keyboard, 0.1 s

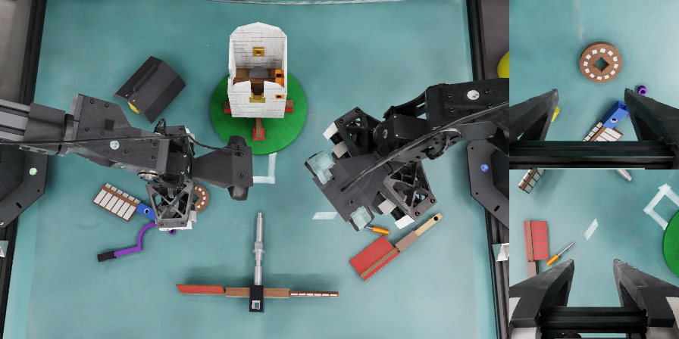R 124 614 108, -26 95 -19, -59 1 81, 38. L -133 726 131, 0 100 -1, 5 -1 -100, 65. Camera 786, -2 98 22, 100 2 0

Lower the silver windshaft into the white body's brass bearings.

R> a3 f1 s10 q3
